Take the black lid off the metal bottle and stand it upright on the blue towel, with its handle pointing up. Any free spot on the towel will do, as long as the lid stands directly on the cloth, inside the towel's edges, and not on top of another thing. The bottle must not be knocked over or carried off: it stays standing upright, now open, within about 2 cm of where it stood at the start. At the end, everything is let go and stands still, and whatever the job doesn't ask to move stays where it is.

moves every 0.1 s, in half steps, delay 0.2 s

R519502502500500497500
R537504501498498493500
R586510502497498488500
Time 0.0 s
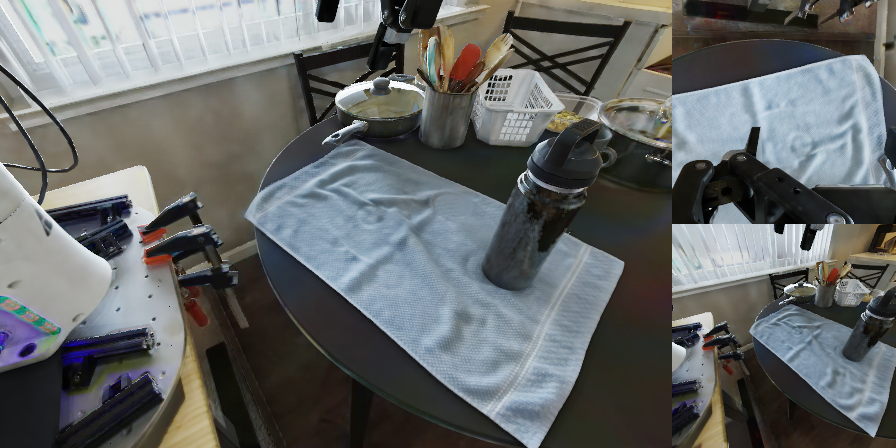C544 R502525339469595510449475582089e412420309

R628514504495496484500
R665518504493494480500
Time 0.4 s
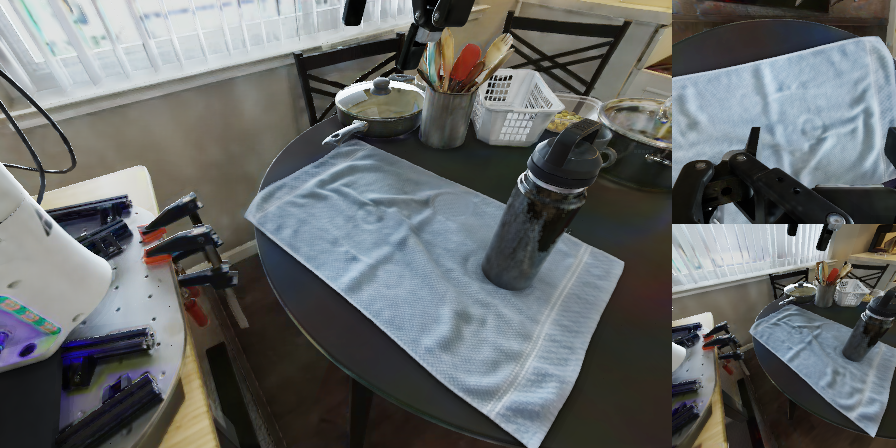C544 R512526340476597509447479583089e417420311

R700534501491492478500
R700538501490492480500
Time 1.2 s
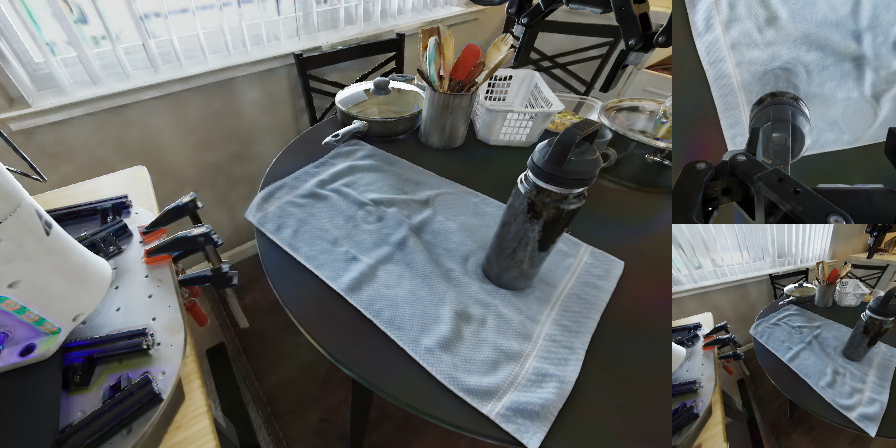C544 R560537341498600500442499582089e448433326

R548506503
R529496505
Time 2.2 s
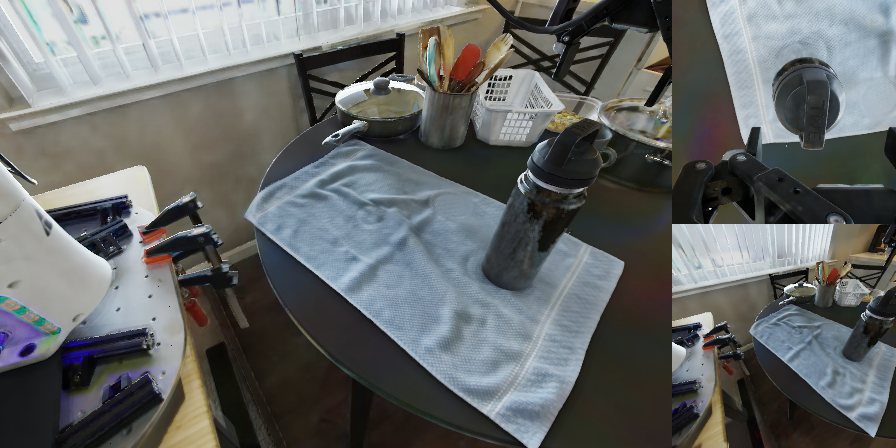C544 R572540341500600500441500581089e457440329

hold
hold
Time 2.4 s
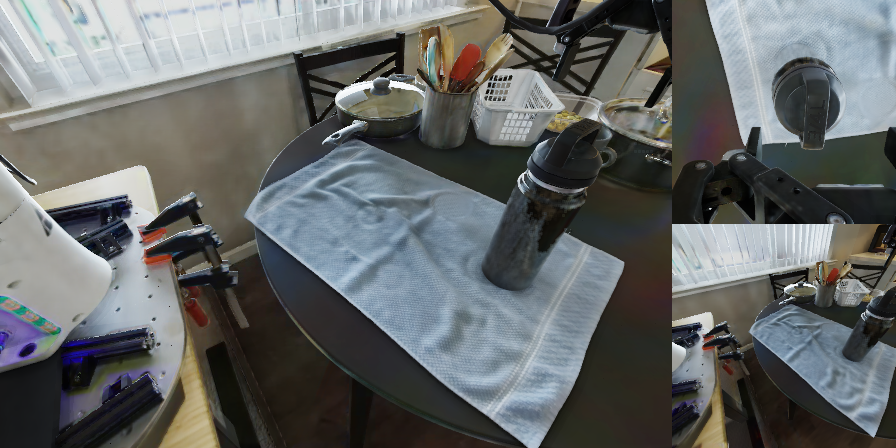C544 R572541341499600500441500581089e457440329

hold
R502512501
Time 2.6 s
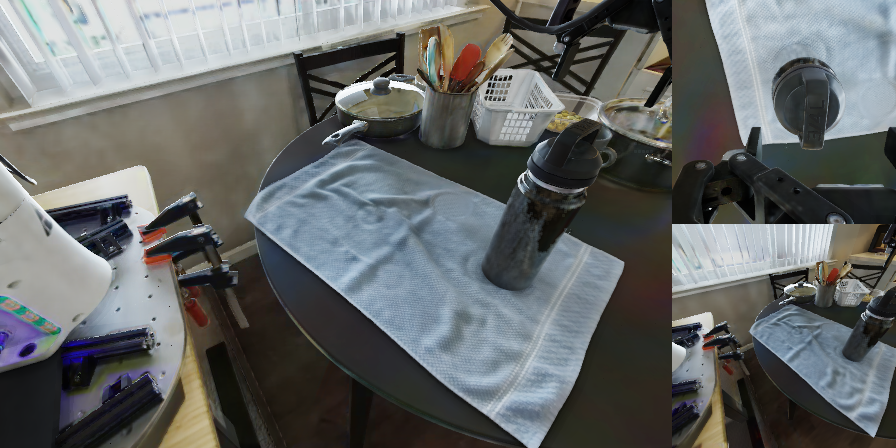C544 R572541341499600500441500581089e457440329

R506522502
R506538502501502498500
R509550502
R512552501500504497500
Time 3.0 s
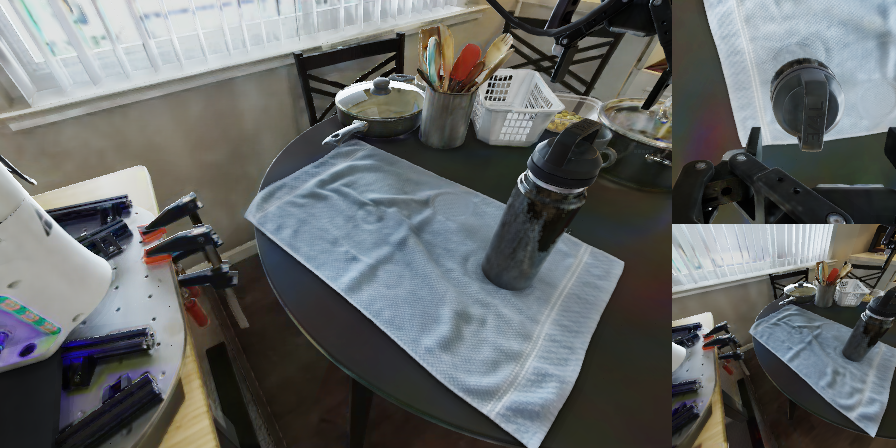C544 R571542341499600500441499581089e458440329

R510552500
R509540502
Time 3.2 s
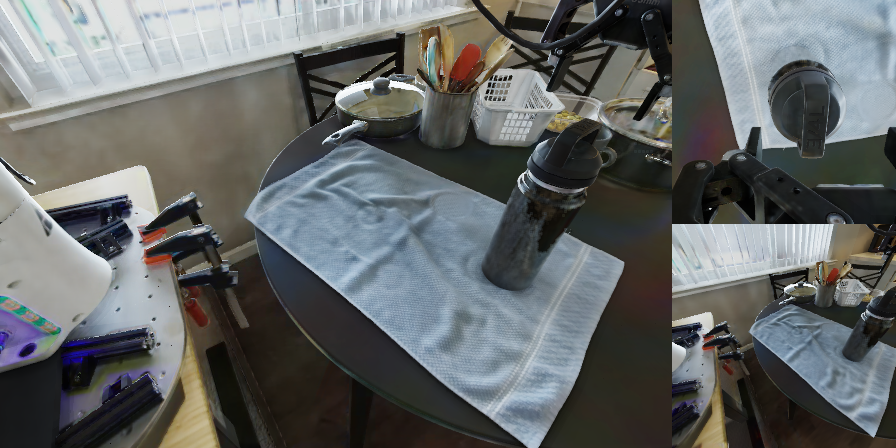C544 R571545342498600500441498581089e459442329

R509530502499502494500
R507520500499502494500
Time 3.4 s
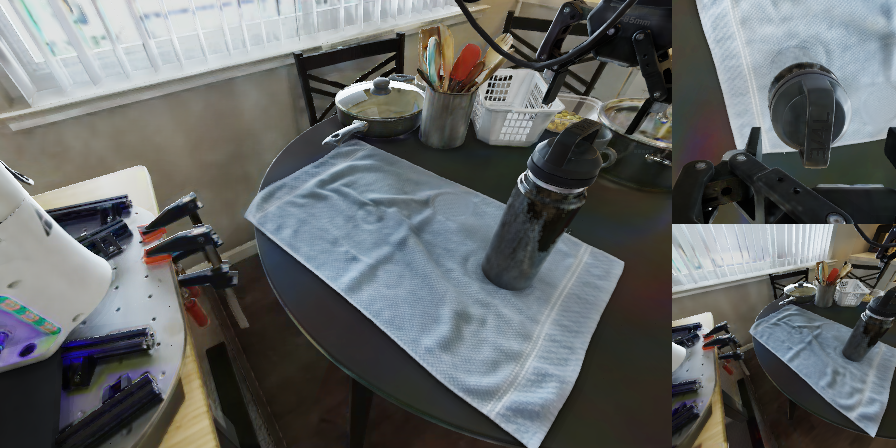C544 R572549342497600500442498581089e460443330

R507514500499502494500
R506508499499502494460
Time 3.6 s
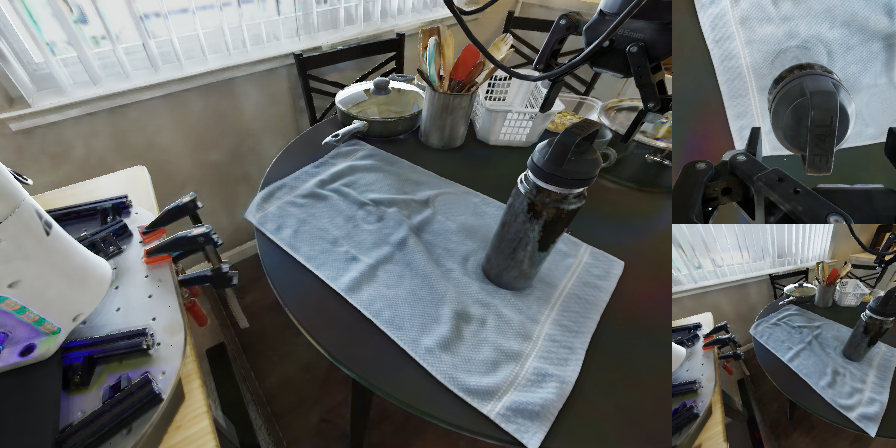C544 R572551342497600500442499581089e461444330

R506506499500502493460
R504504501500502493460
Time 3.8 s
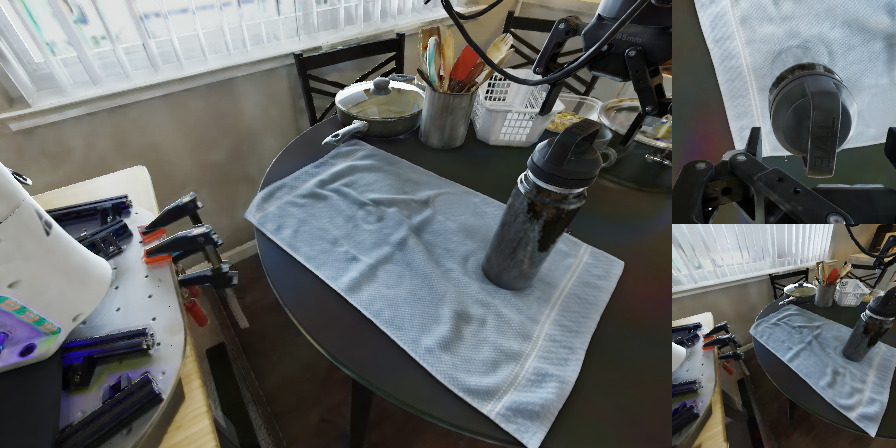C544 R572552342497600500442499581087e461444330

R503504500501502496460
R500506500501502496460
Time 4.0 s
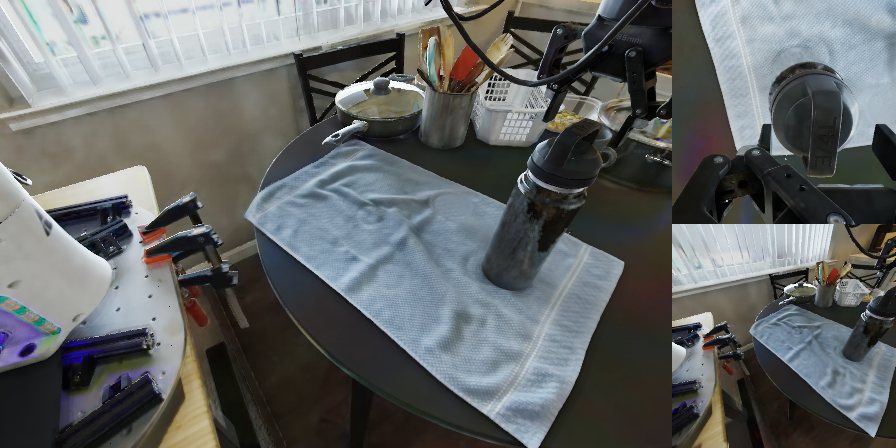C544 R572552342498600500442499581069e461444330

R500506500501502496460
R497504500500502497460
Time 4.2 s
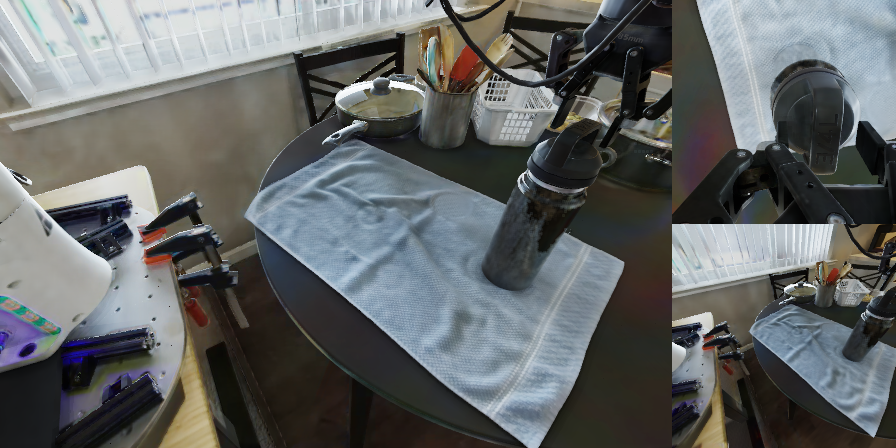C544 R573552342499600500442499581048e461444330

R496502499500502500467
R494498501500502500478
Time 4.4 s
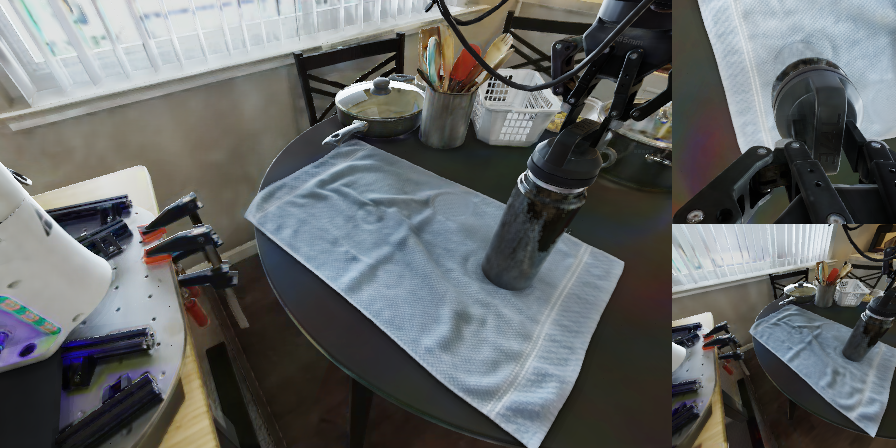C544 R573553342500600500442500581028e461444330

R494496501500502500480
R494496501500502500480
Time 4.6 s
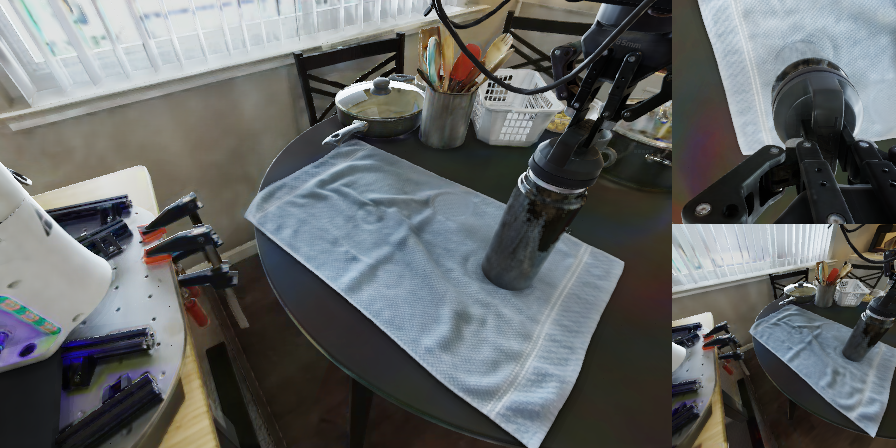C544 R573553342500600500442500581020e461444330

R494496501500502500480
R494496501
R496496499
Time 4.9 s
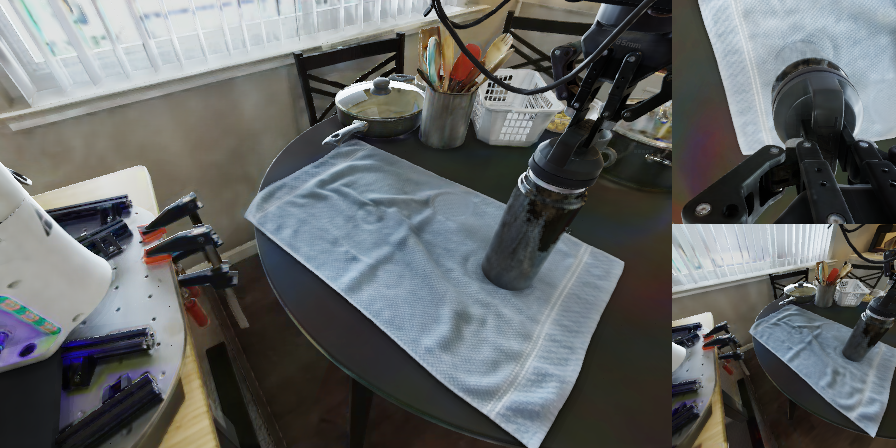C544 R573553342500600500442500581020e461444330

R497498500
hold
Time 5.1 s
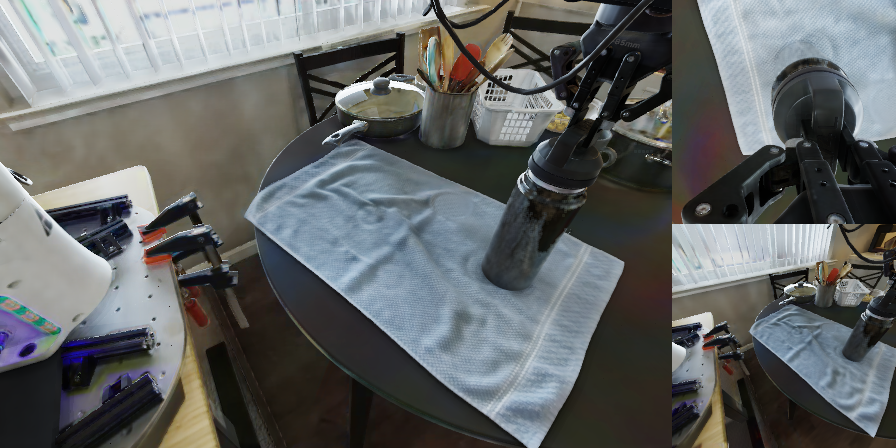C544 R573553342500600500442500582020e461444330

hold
hold
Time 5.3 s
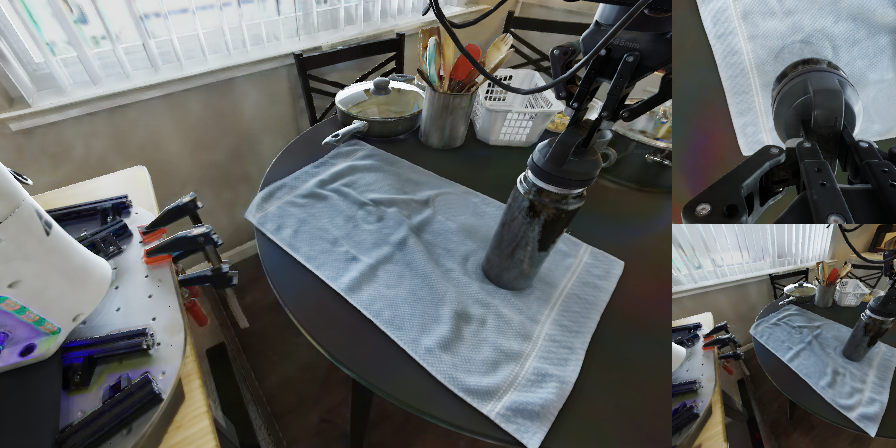C544 R573553342500600500443500582020e461444330

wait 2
R500484500
R500470500
R481444498
R461422495
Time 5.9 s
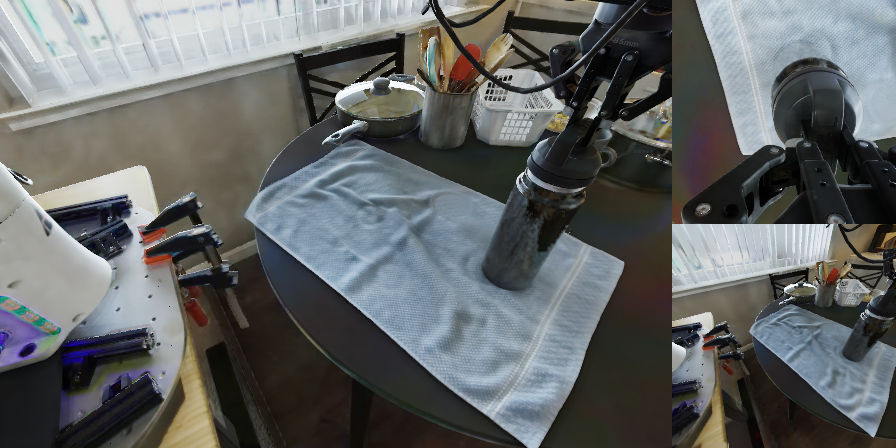C544 R573552342500600500443500582020e460443330

R406432492
R358450486
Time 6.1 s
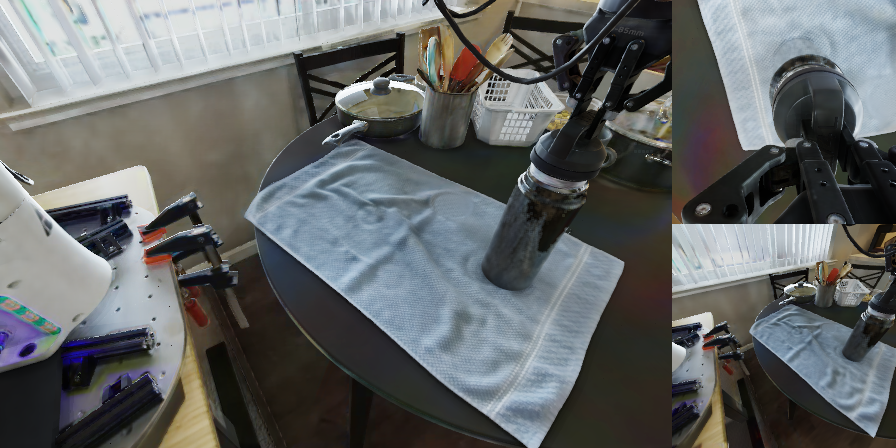C544 R572549342501600501443500582020e459442330

R324496480
R313534479
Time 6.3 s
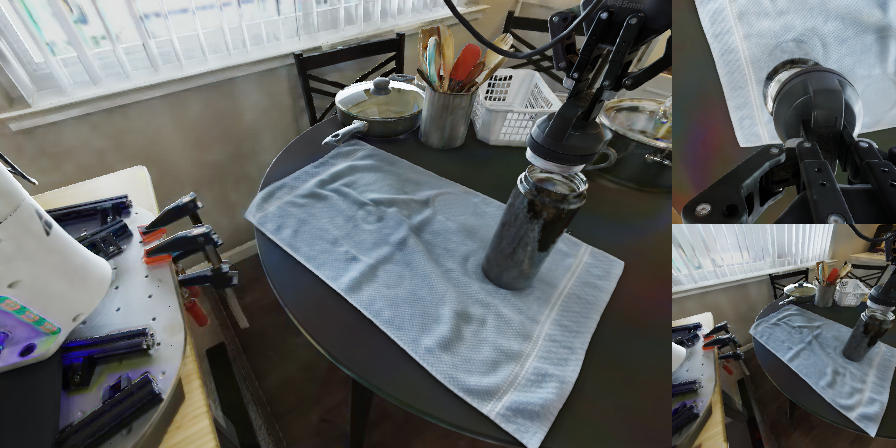C544 R568544343501600501443499582020e454438328

R332584481
R354618480
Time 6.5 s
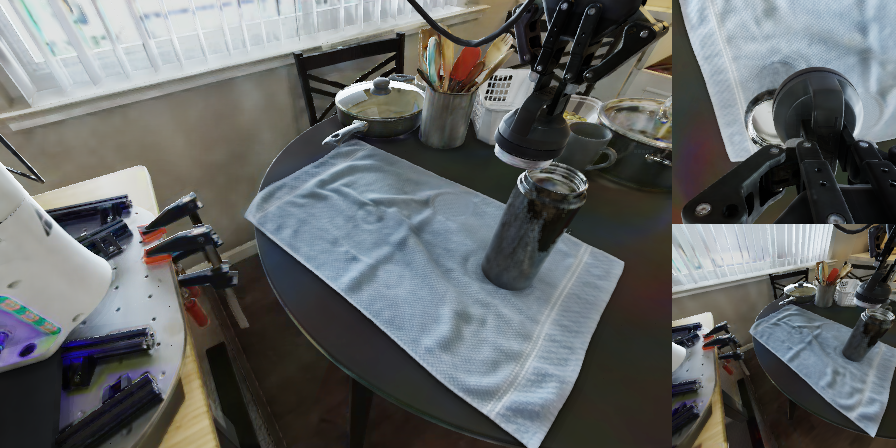C544 R556543343499600501443499582020e446432326

R393644482
R425660483
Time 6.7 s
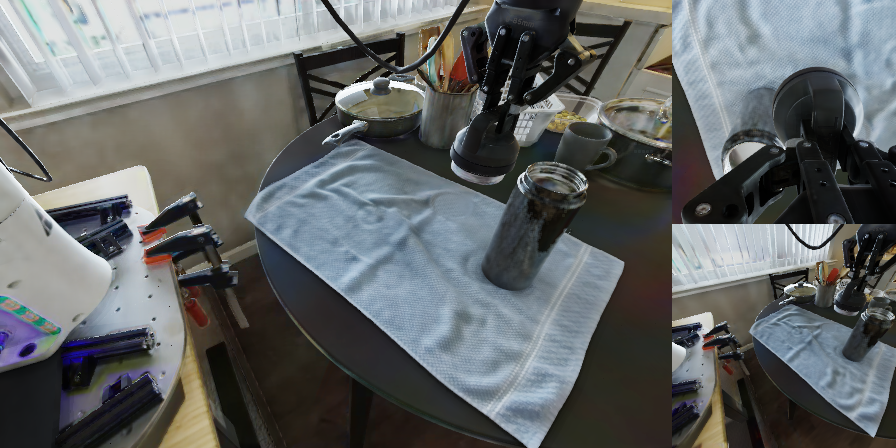C544 R543550342499600501443498582020e440428324

R457668490
R481678496
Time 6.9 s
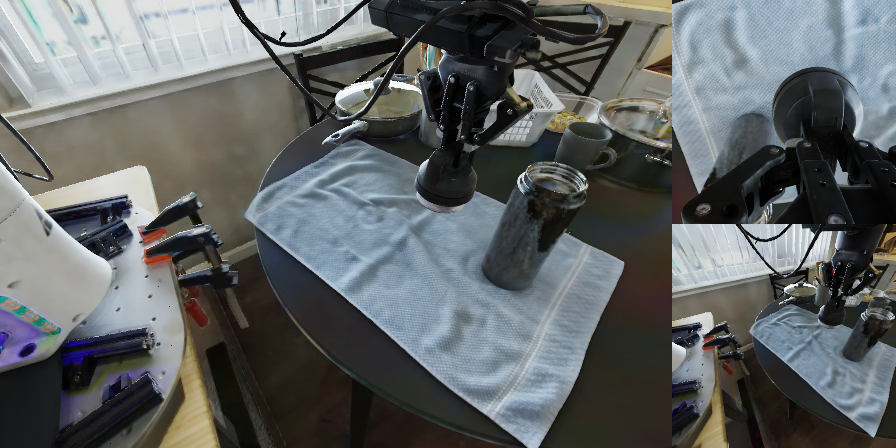C544 R534561341499600501443499582020e439427324

R502676497
R515672494
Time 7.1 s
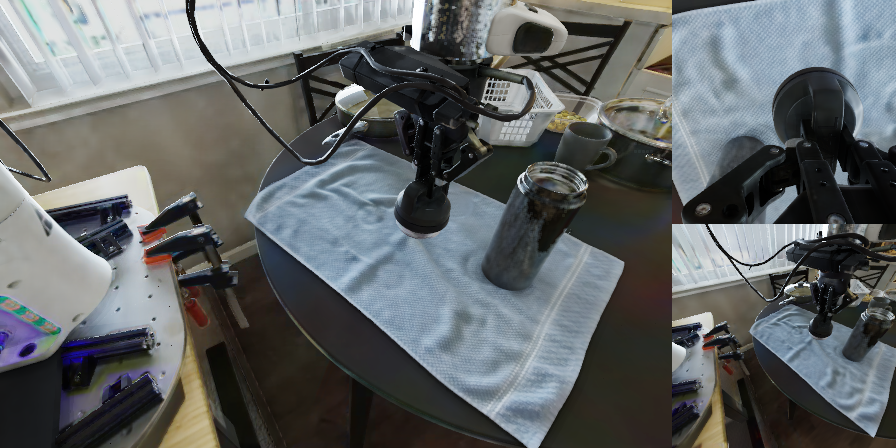C544 R528573340500600500444499583020e442430326

R524640491
R532608494500494500490
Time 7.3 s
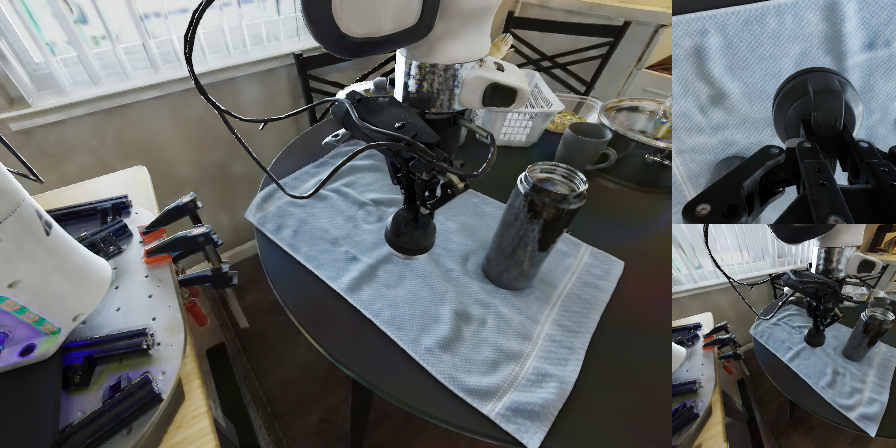C544 R526585341500600500445500583020e448434330

R537574498501494498490
R539552502501494498490
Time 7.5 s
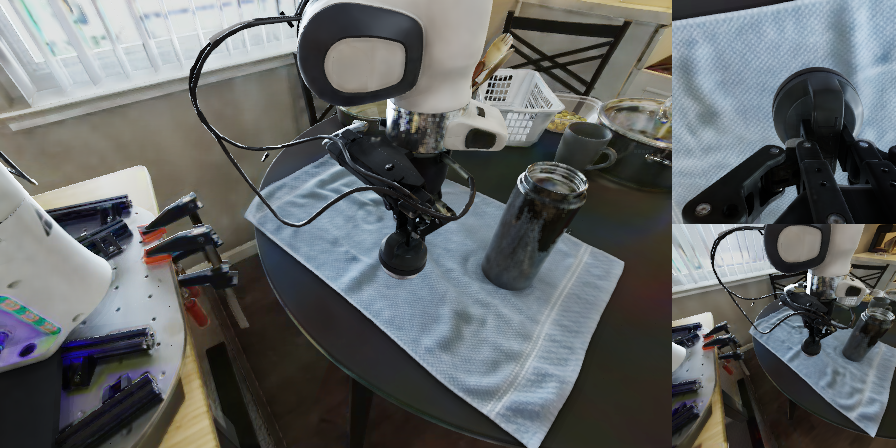C544 R524595340499600499445500583020e455439332

R536534502503494500490
R533522503503494500490
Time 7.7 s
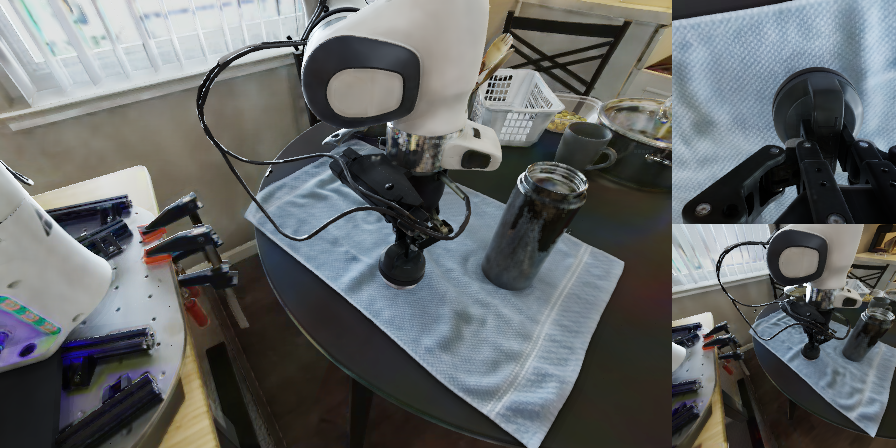C544 R525600340499600499444501583020e458443334

R532516501503494500490
R530514500503494500490
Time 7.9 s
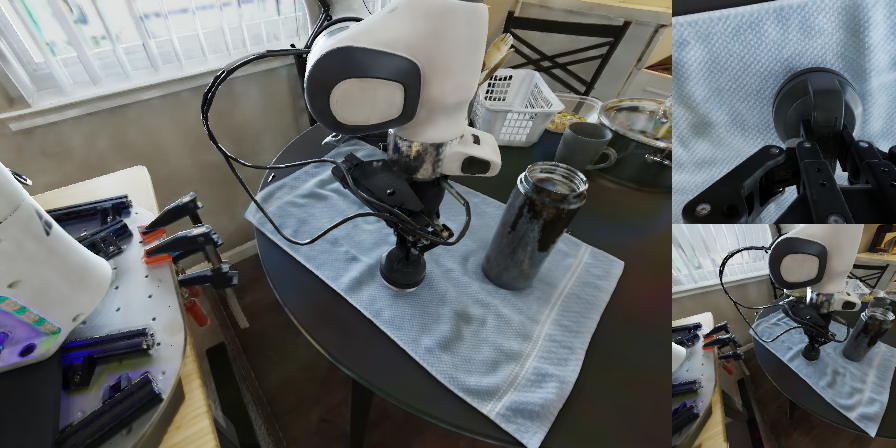C544 R525602340499600499444501583020e460444334

R528512499503494500490
R526514499
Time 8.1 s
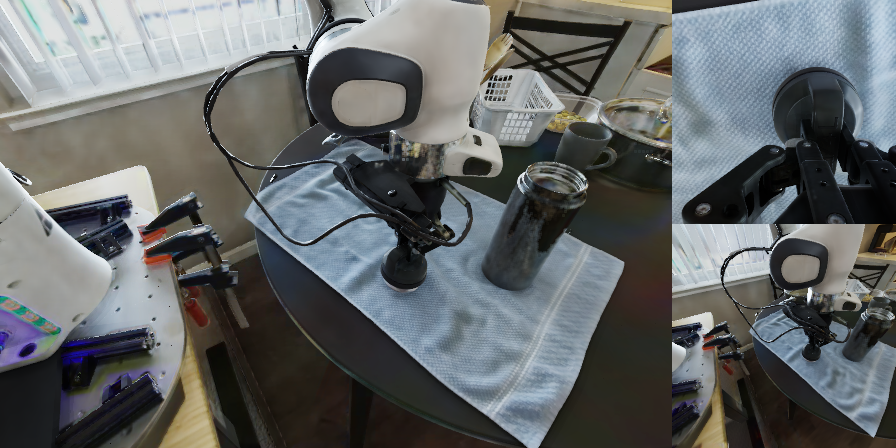C544 R526602340499600499444501583020e460444334

R521514498
R514512498
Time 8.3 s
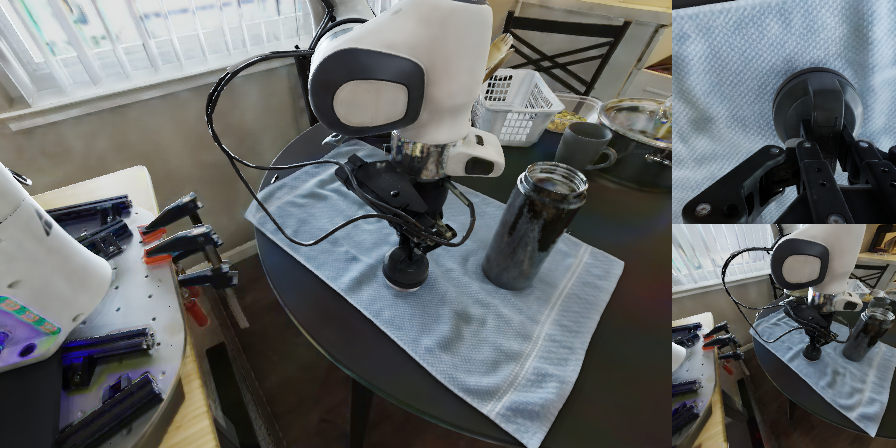C544 R527602340500600499444500583020e460445334

R507508500
hold
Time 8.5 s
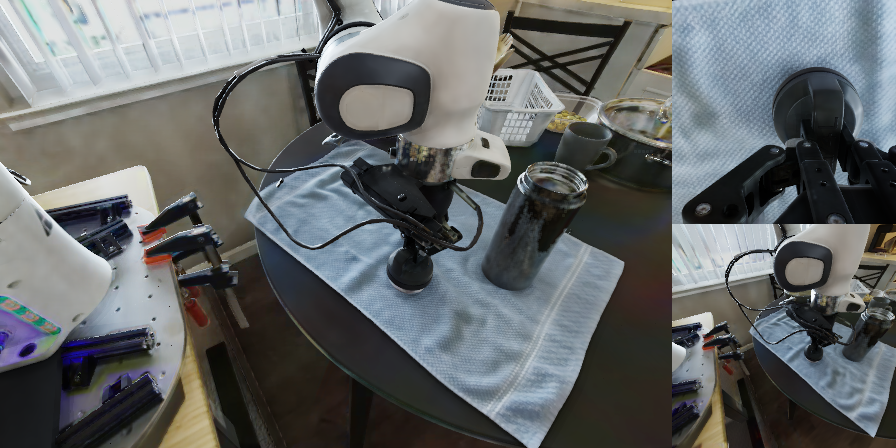C544 R529603340500600500443500582020e462446333

hold
R494500501
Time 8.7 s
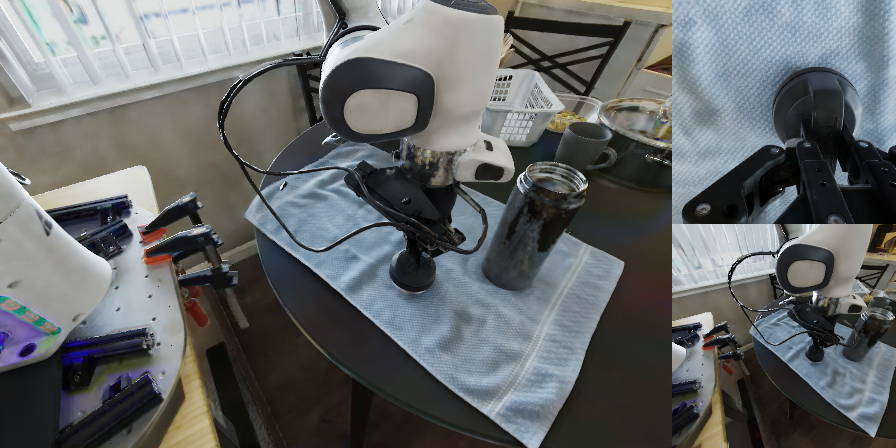C544 R530604340500600500442500582020e462447333

R494500501
R494500501
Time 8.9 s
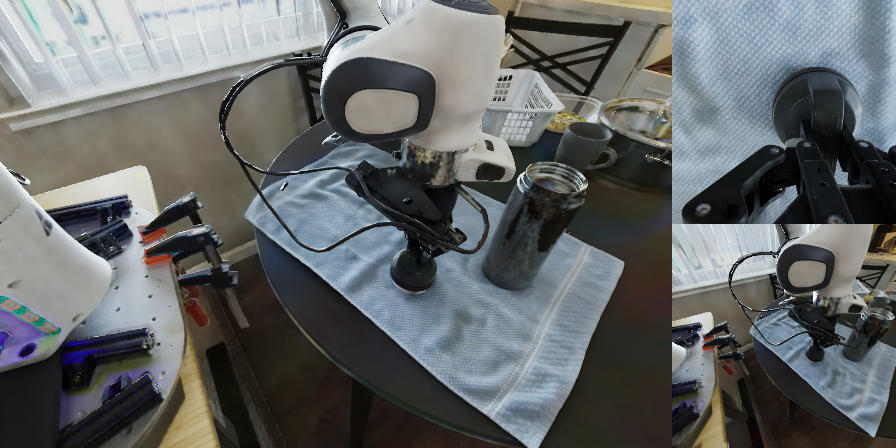C544 R530604340500600500442500581020e462447333

R494500501
R494500501
R494500501
R494500501
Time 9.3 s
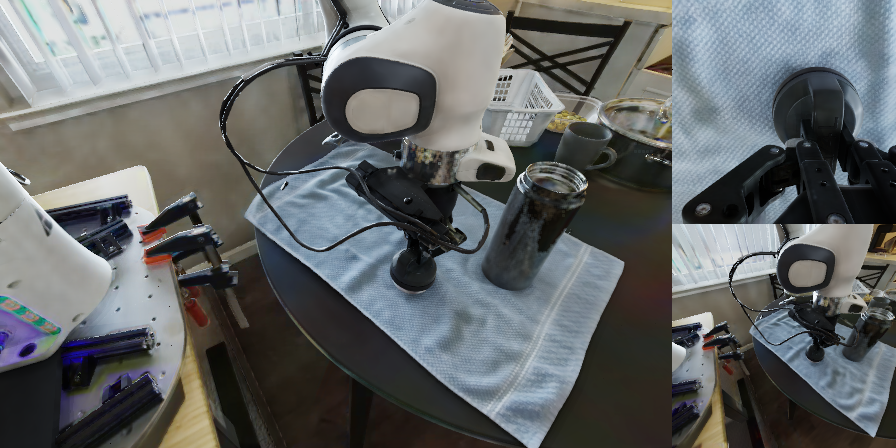C544 R530604340500600500442500581020e462447333

R494500501
R494500501500502500529
R496500499500502500529
R496500499500500500529
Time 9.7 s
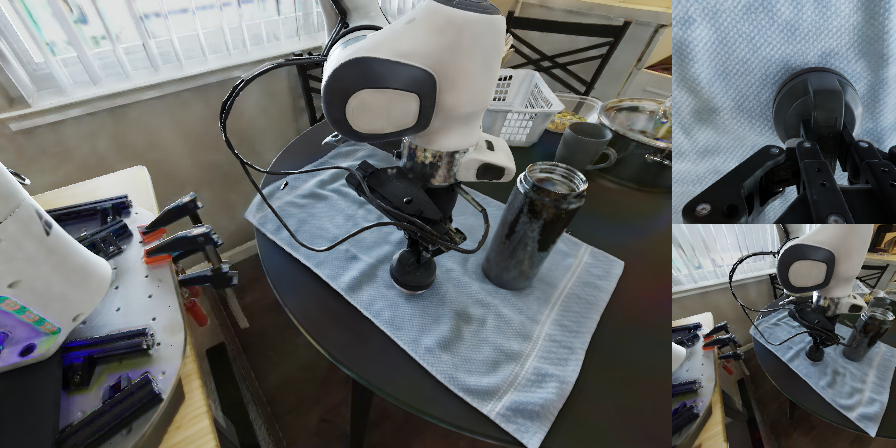C544 R530604340500600500442500581020e462447333

R501498498498500499520
R502496497500500497510
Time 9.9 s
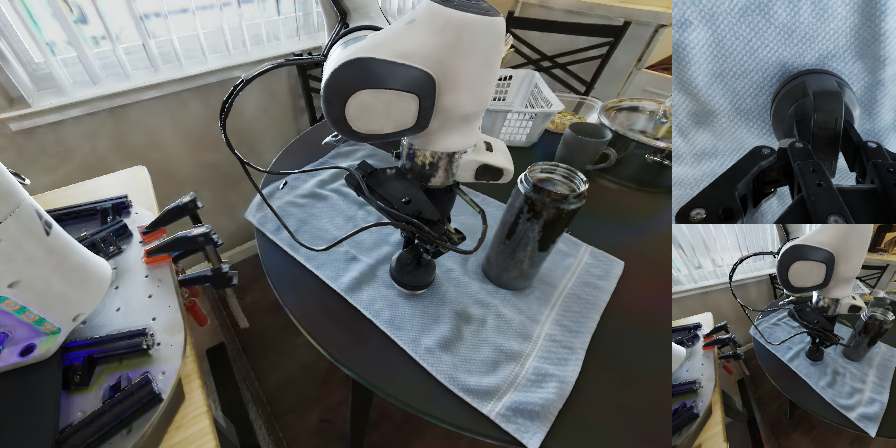C544 R529604340499600500442499582034e462447334

R502494497
R502494497
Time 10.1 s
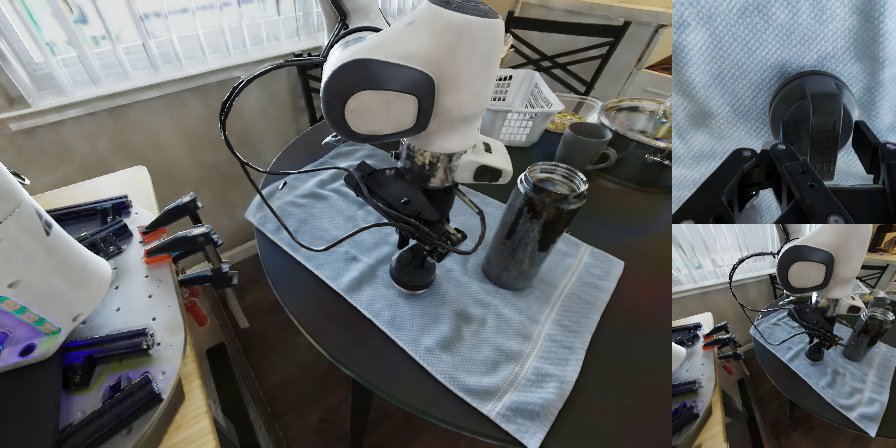C544 R529604340499600500442499582049e463447334

R502494497
R502494497
R502494497
R501496498
R500496497
